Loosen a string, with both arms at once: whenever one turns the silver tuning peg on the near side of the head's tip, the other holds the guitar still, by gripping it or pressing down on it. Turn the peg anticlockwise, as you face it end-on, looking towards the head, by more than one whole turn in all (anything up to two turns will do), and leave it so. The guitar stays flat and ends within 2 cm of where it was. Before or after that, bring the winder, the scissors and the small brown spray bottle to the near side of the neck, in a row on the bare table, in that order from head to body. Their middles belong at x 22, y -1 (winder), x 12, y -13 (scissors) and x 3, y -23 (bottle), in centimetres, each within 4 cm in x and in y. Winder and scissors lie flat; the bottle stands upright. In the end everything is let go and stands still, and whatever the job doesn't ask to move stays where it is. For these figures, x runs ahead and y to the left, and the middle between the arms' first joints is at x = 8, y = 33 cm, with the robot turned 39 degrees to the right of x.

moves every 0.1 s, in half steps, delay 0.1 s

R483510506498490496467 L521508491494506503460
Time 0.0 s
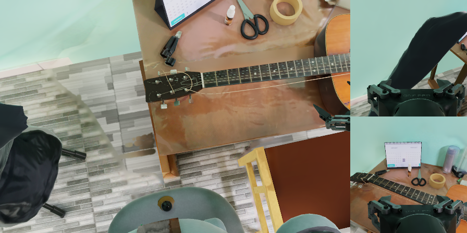C579 R594746316456558569583498555102e598716182 L372746268516559579598498482102e421716144

R465518512497480492467 L542516481489510505460
R456520517497476490475 L563522486484518514460
R456522517495476491492 L570526496480524518460e470452469
R471514511498484496500 L547512503487516512470e471460477
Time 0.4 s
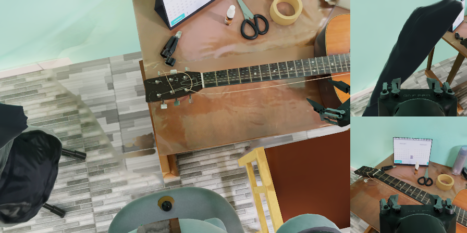C579 R588750319451562561575495566071e604714186 L380750266518567572596503473054e421712141

R471514511498484496500 L545516505490516513483
R463522512495480493500e545478537 L557526509486522522495
R473510511497484494500e538478528 L547514508491518513500
R473514509497484494500 L548512510493518513500
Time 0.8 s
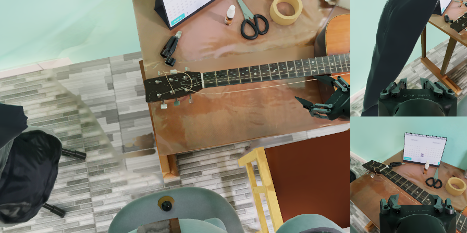C579 R581753321446565553566494575070e611711193 L390754267518575563591511461030e415706138

R465522512497480492500 L556524511490522521500
R471512511497484494500 L552514512495518513500
R473512511497486494500 L550514514497516512500
R467518512495482493500 L552526518494520521500
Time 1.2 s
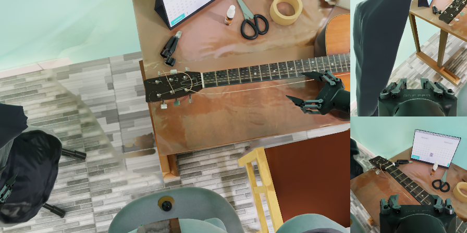C579 R576756323444569546557493582070e617709200 L398758269517580558584519449030e409703139

R471514511497484494500 L554516514496518515500
R473514511497484494500 L552514516500518514500
R467520512497480492500 L557522521500522520500
R473512513497484494500e526478545 L554516518502518514500
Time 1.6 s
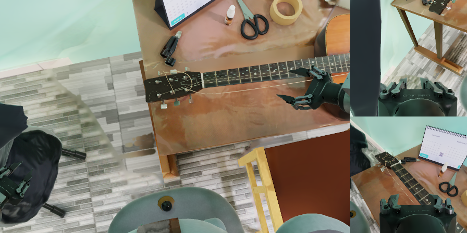C579 R569760325442572537547492588070e621707209 L408763272513583554573529438030e403702141

R473514511497484494500e524478550 L555516520504518514500e486514520
R467518514497482492500 L559524523504522520500e485520526
R473514511497484494500 L555516520504518514500
R473514513497484494500 L555516520505516511500
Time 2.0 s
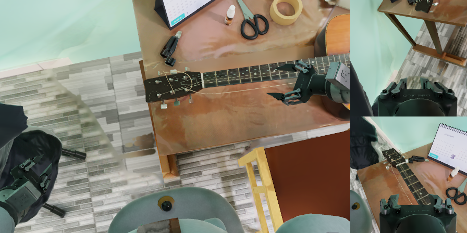C579 R563763328441576528535493593070e626703219 L419767276510583554560539430030e399704146

R467518514497480492500 L557522525510520517500e505528522
R473512513497484492500 L552520518507518511500e522534514
R473514513497484492500 L555520520509516509500
R467518514497482492500 L555524526512520515500
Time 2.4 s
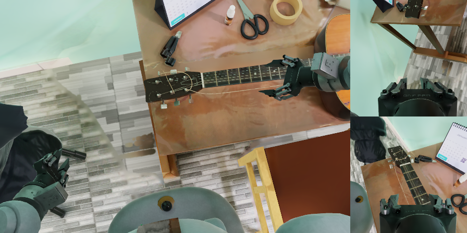C579 R557766330442579519523493597070e627702230 L428771281508581558546549426030e400708149

R473512513497484494500 L552522516509516509500e533530504
R474512515497484494500e496494553 L549520520511516511500e548532496
R468516516497482492500e489498562 L557526525516518512500
R473512511499484494500 L549522518513516509500
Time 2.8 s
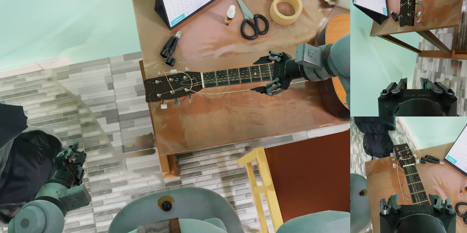C579 R551769332444582510511495599070e625702241 L439774286508575565531560427030e405714150

R469512514498484496500 L546524515513516509500e528514497
R464520516495480493500 L553524526520520512500e532518498
R468512516498486496500e486496552 L544524515513514507500
R466510516500484496500e486490554 L540524515515514506500
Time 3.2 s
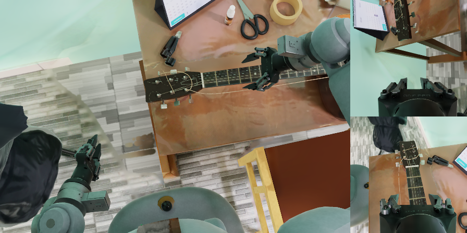C579 R545773334447585502498497600070e621705252 L449778291511568573517571431030e409717151

R472520515497478490500 L554522528523520509500
R471510511498486496500 L540526511513514507500
R487502508 L536526512515512506500
Re512474513 L547520527525518507500
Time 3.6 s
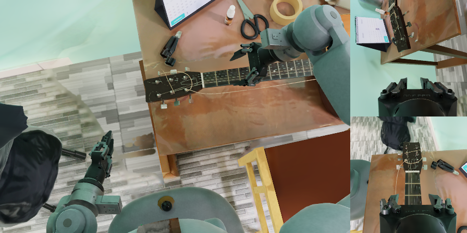C579 R539775336450587495488499599070e617704261 L457782295516558580506580441030e410719153

Re516468514 L559532523525522507500
R506500501 L553534524527522509500
L551532522527522507500
L549534520527522507500
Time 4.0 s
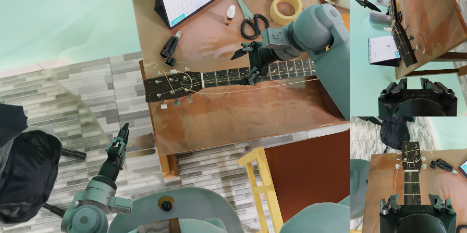C579 R540775337450587495488499599070e619701262 L469785301527541587494591460030e411723158

Re511474511 L547532523527522507500
Re511470511 L545532521527520507500
R506500501 L524524511515512504500
L521526508510512503500
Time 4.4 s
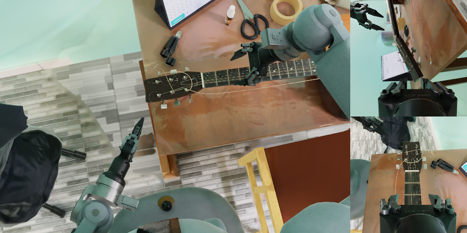C579 R540775336451587495488499599070e620699263 L478789306538524589485597480030e412728166

L528514513519514504500
L526518515517512504500
Re507478509 L517518504508508503500
Re507476509 L513512505508506501500
